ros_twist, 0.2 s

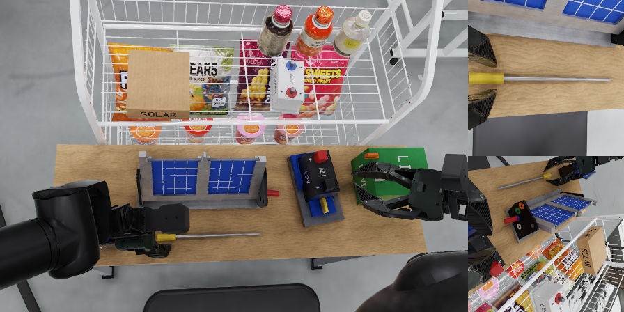R 329 -165 100, 32 72 -62, 91 -42 -1, 30. L 258 212 -87, 0 -42 -91, -100 -1 0, 31. Camera 133 204 854, 31 -15 -94, -5 -99 14

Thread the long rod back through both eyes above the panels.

right_twist: {linear: {x: 0.000, y: 0.000, z: 0.000}, angular: {x: 0.00, y: 0.00, z: 0.00}}
right_gripper: {position: 0.030}
left_twist: {linear: {x: 0.000, y: 0.000, z: 0.000}, angular: {x: 0.00, y: 0.00, z: -0.04}}
left_gripper: {position: 0.000}
